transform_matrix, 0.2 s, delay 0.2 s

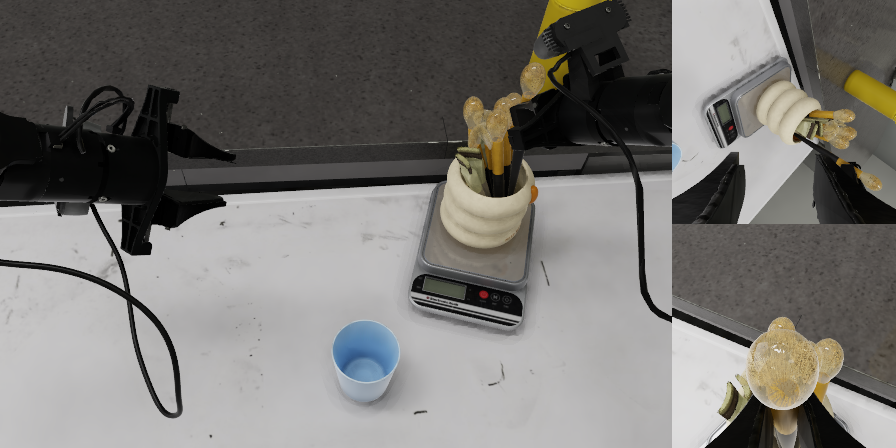R 485 -226 248, 68 35 -64, 45 -89 0, 13. L 398 94 261, 42 -66 -62, 66 -25 71, 36. Camera 8 -8 717, 59 -2 -81, -4 -100 0
right matrix: 0.574 0.451 0.684 0.485 0.289 -0.892 0.347 -0.226 0.766 -0.001 -0.642 0.248; gripper: 0.013
left matrix: 0.629 0.656 0.418 0.398 0.704 -0.252 -0.664 0.094 -0.330 0.711 -0.620 0.261; gripper: 0.036

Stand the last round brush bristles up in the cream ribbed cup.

right matrix: 0.564 0.466 0.681 0.483 0.296 -0.885 0.361 -0.221 0.771 -0.002 -0.637 0.215; gripper: 0.009
left matrix: 0.630 0.655 0.418 0.398 0.704 -0.253 -0.664 0.094 -0.329 0.712 -0.620 0.261; gripper: 0.038
